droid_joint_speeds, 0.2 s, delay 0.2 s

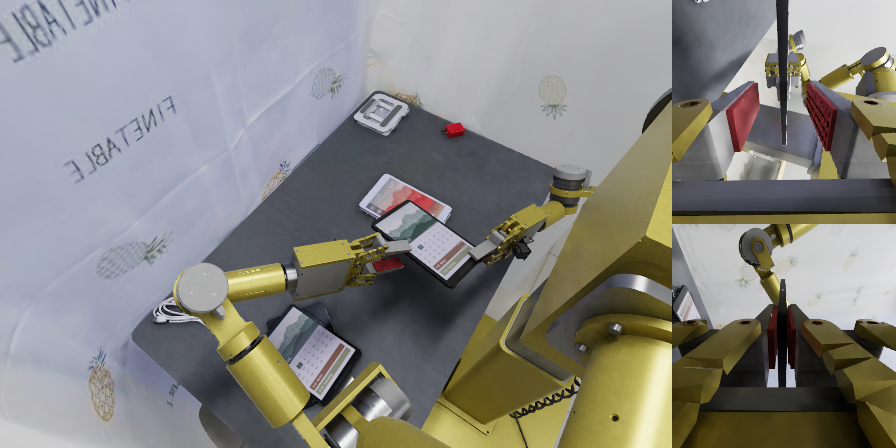R joints -136 98 -110 118 98 -65 -23, 189 -14 185, 32 90 30, -4 -31 95, 7. L joints -117 -97 101 -90 -84 117 -32, 303 90 222, -54 -79 -28, -4 -30 95, 38. Camera 187 444 876, 32 -44 -84, -82 -58 0

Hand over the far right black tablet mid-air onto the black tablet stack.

[0.00, 0.00, 0.00, 0.00, 0.00, 0.00, 0.00, 1.00, 0.03, -0.02, 0.04, -0.03, 0.01, -0.04, 0.00, 0.59]
